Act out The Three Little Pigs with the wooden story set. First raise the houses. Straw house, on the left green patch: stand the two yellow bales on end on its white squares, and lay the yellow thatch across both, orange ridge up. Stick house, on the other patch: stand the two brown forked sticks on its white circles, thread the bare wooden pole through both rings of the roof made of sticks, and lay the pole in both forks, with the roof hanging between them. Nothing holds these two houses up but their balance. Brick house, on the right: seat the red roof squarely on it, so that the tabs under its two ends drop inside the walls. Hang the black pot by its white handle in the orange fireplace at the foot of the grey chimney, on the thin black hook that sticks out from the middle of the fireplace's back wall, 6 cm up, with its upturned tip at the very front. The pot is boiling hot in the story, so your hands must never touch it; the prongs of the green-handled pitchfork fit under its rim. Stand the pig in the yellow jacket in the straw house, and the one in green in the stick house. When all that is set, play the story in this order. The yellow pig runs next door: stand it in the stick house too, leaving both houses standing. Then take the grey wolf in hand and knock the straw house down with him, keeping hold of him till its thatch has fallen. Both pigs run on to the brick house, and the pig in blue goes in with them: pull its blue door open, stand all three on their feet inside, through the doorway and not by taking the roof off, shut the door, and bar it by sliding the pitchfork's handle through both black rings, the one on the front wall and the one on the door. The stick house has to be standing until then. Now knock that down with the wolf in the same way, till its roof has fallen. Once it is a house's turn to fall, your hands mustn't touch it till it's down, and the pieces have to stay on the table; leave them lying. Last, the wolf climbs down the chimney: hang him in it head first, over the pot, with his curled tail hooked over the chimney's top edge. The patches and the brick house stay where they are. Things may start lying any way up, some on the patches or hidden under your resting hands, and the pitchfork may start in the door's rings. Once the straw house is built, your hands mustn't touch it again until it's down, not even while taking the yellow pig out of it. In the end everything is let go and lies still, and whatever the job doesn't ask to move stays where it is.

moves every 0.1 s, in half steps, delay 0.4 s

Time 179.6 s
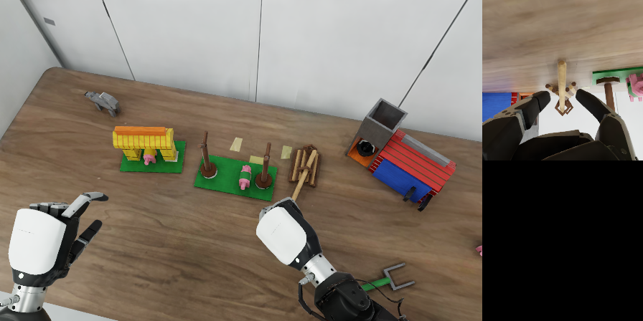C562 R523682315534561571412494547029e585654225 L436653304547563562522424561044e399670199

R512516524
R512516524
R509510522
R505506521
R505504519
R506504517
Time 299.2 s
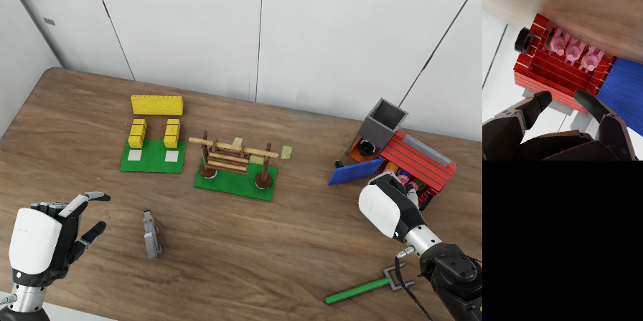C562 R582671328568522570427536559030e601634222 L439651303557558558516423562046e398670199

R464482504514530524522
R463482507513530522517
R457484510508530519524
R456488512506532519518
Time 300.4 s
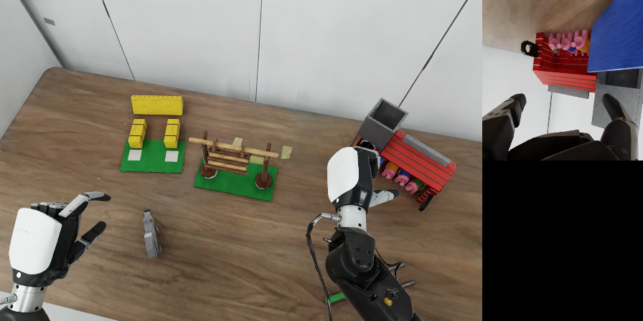C562 R569663331589538524471509595090e576654237 L439651303557558558516423562046e398670199

R478496511489518505500
R478498511487518505500
R482500510487518505500
R486498509492510502500
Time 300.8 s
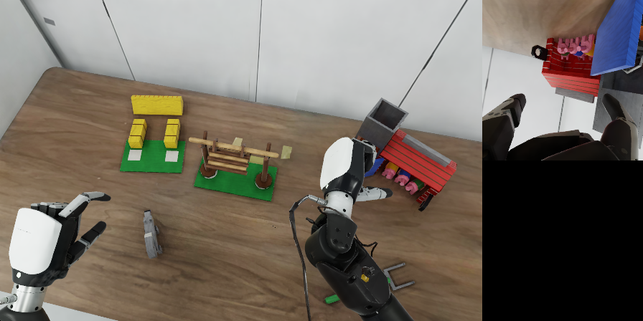C562 R567664332591541506487515598090e568654244 L439651303557558558516423562046e398670199

R487494507
R493496504
R497498503
R497498503
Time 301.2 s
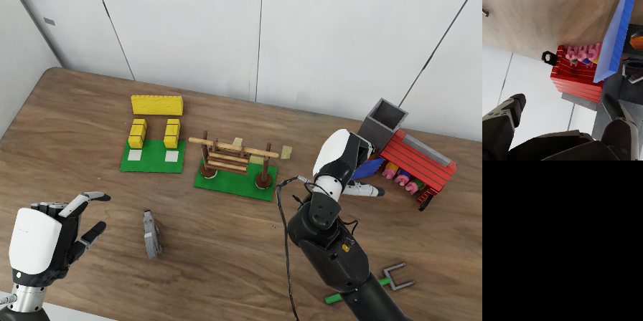C562 R565664333590543493497522597090e562653250 L439651303557558558516423562046e398670199

R497496503
R497498503
hold
hold
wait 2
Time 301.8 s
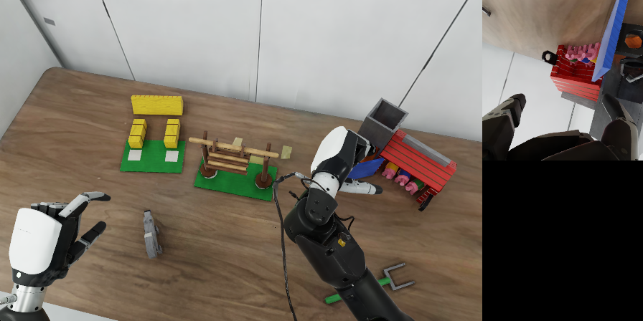C562 R565664334590543493497522597090e560653252 L439651303557558558516423562046e398670199

R500524500
R500548500
R499556506500498502500
R498558509496494501500
R504534491498488499500
R509514469500482498500e533524449
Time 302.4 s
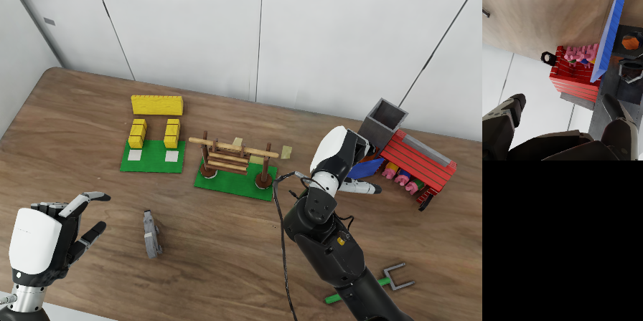C562 R565666335590543493497521598090e560653251 L439651303557558558516423562046e398670199

R521504450502478500500e556524430
R535506437500480500500
R547508438500480500500
R555508444500480498500
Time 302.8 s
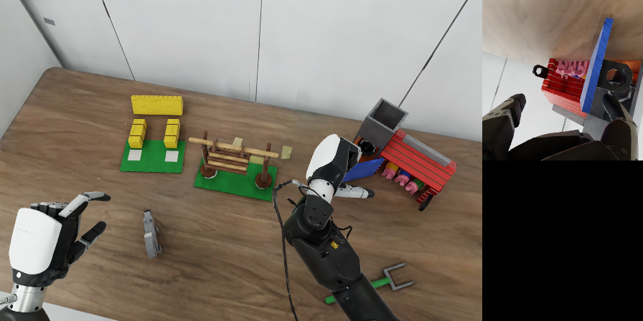C562 R563673334590544500489523597090e562656246 L439651303557558558516423562046e398670199

R567506452497480497500e596470428
R572506459497482497500e598454434
R582500473501482496500
R580500483501482496500
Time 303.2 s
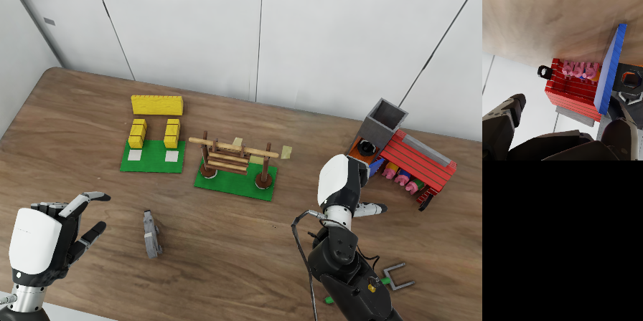C562 R568673325588545514474521594090e575656234 L439651303557558558516423562046e398670199

R556502487499492496500
R554502496499494496500
R546502504500490498500e536462486
R546502506500490498500e536460486
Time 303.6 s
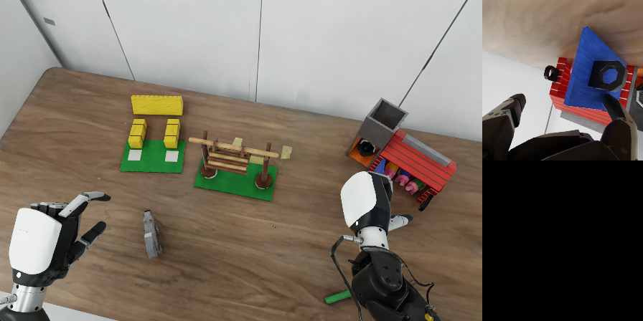C562 R579674320585545528460522589090e589650224 L439651303557558558516423562046e398670199

R539500501
R528496506500496498500
R521496510500494500500
R523496511501494498500
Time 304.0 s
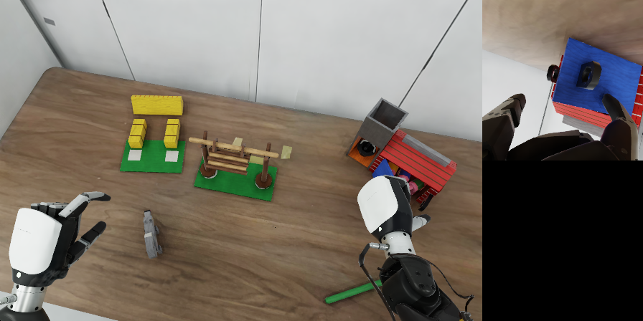C562 R587675320584545532455523586090e595645220 L439651303557558558516423562046e398670199

R521496510501494498500
R519496510
R519494510500496500500
R519494510500496500500
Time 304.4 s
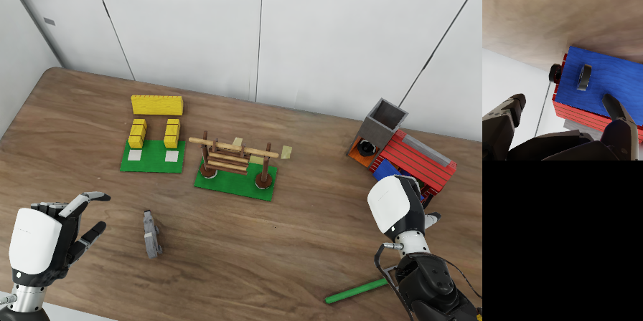C562 R591675322582544535451523584090e598641219 L439651303557558558516423562046e398670199

R516494507
R511496502
R506496501
R504496501
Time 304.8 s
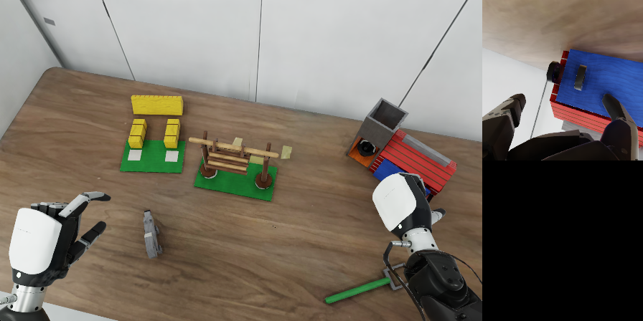C562 R593675323581545537449523583090e599640219 L439651303557558558516423562046e398670199

R504496501
R506498499
R504498501
R504498499
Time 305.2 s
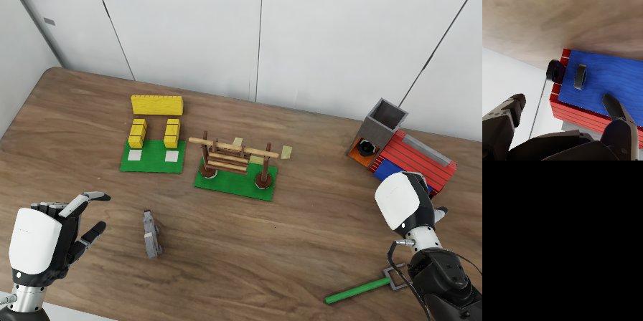C562 R593675323581545538449523583090e599639220 L439651303557558558516423562046e398670199

hold
hold
hold
R503500503
R503500505
R503500505
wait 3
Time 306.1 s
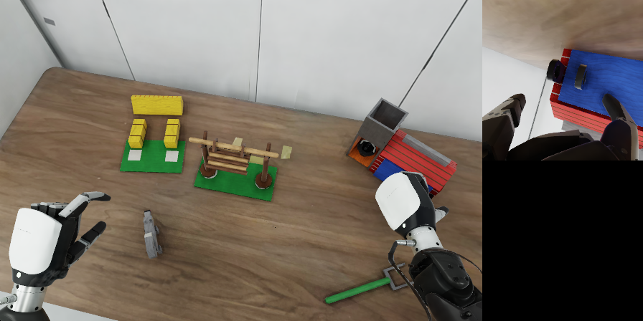C562 R594674324581544538449524582090e599639220 L439651303557558558516423562046e398670199

hold
R477490489
R457480473
R445480466502496508500
R448490463499494515500
R468504458496500526500
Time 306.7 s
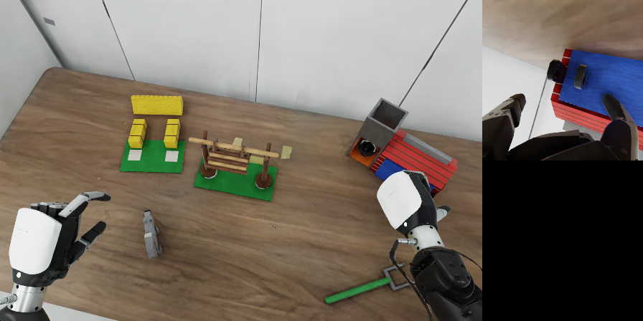C562 R594674324582544537450524583090e600639219 L439651303557558558516423562046e398670199

R480506457496504534500
R486510458494508536496
R488510458494510536500
R488512458492512537488
